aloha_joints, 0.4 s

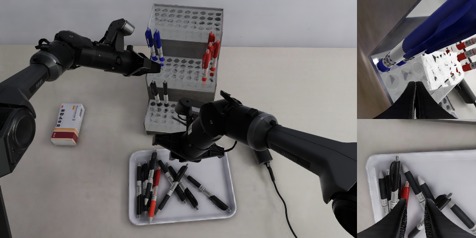R joints 41 115 -77 21 42 28, 297 30 89, 8 40 -91, 2 -92 -39, 18. L joints -5 129 -98 -65 57 54, 505 96 165, 30 -78 -55, -52 -62 58, 0. Camera 12 5 718, 52 4 -85, 4 -100 -2
[-0.085, 2.249, -1.711, -1.141, 0.986, 0.937, 0.00, 0.722, 2.006, -1.337, 0.367, 0.728, 0.485, 0.18]

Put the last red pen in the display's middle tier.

[-0.086, 2.261, -1.717, -1.114, 0.987, 0.915, 0.00, 0.764, 2.142, -1.523, 0.440, 0.980, 0.586, 0.18]
